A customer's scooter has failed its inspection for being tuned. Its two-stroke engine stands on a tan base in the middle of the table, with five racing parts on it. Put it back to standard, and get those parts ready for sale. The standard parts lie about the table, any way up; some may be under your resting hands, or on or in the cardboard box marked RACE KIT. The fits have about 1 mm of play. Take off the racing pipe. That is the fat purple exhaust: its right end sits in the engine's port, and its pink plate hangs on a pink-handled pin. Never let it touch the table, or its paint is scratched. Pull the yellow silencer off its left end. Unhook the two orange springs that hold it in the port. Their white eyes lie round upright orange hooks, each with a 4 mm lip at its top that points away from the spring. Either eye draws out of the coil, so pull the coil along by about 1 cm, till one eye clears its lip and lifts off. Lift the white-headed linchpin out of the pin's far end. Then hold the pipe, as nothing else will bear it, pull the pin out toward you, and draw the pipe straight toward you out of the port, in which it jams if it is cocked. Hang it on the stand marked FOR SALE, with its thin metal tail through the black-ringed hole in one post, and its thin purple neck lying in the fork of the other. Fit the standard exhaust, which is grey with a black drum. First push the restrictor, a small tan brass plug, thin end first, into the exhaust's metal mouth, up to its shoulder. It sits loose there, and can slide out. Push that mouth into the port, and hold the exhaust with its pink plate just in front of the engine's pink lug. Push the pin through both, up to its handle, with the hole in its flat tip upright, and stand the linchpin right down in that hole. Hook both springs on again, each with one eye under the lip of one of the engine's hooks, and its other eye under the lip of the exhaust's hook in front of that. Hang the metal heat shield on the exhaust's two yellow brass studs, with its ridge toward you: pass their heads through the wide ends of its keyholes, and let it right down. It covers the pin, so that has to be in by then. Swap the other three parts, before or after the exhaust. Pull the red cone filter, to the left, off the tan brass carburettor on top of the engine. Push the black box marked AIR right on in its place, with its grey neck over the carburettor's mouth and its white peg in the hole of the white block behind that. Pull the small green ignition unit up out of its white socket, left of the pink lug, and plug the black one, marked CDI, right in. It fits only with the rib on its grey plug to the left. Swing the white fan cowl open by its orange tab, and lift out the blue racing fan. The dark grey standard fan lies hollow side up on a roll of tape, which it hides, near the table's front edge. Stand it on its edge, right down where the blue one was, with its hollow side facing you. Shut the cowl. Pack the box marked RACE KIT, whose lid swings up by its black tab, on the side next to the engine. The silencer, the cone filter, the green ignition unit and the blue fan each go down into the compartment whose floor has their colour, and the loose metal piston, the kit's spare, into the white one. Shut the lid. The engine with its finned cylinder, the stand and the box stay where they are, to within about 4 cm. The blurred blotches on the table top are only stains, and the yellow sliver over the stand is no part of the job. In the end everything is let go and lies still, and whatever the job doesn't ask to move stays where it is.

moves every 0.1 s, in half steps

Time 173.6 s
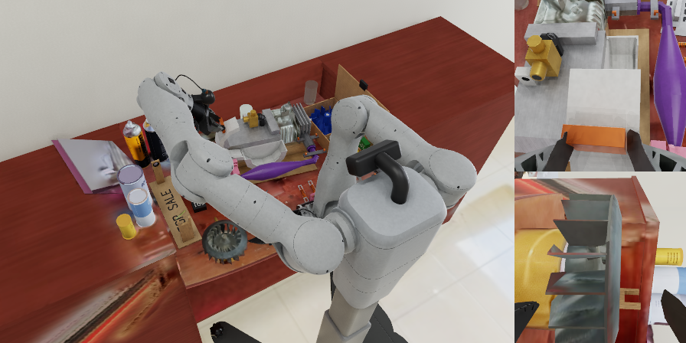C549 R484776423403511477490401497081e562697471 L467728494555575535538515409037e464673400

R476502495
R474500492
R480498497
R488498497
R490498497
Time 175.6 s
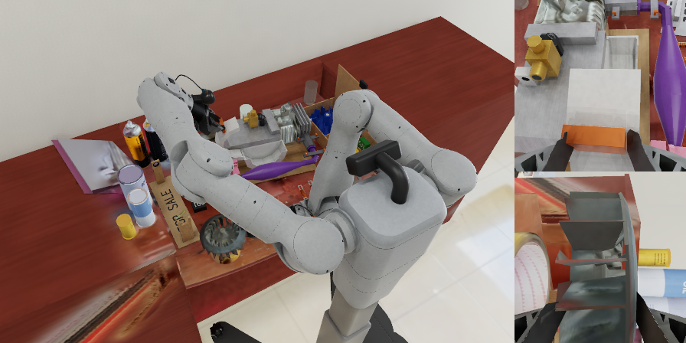C549 R480768421403511477489401498046e562691470 L467728494555575535538515409037e464673400

R498494502
R498494502
R498494502
R498494502
R498494504
R500496502
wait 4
R498496506502498502490e500496500
R495486514508494506490e504486500
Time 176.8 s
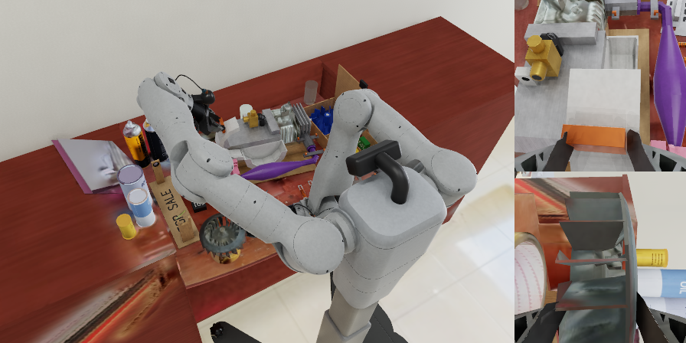C549 R479767421403510477490401498046e562691470 L467728494555575535538515409037e464673400

R492474528515490509490e510472501
R493462544523486511490e516458501
R495454554531480514490e522446497
R498450564537478514490e526438496
R504448572543476513490e531432492
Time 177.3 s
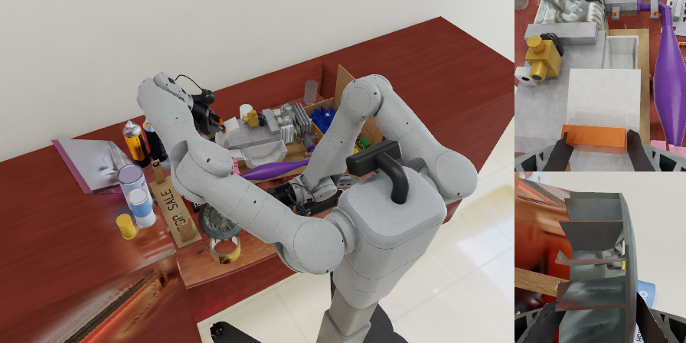C549 R479757430407506463503403476046e566680469 L467728494555575535538515409037e464673400

R513448579548474507490e537426486
R521448587554474503490e541422481
R530448594558476500490e546424475
R540452603558478496490e548426471
R547452611559482492490e548432467
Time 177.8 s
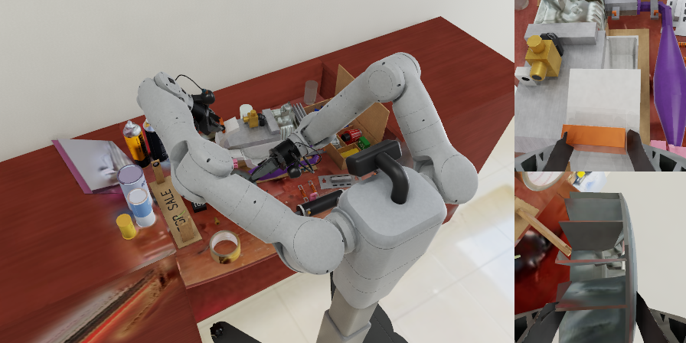C549 R487744453420530447517427434046e578660464 L467728494555575535538515409037e464673400

R551454617559488488490e550436465
R555452618557492486490e548444463
R557452612551496485490e544452465
R554452604545500487490e540460466
R549456587537502488490e534470472
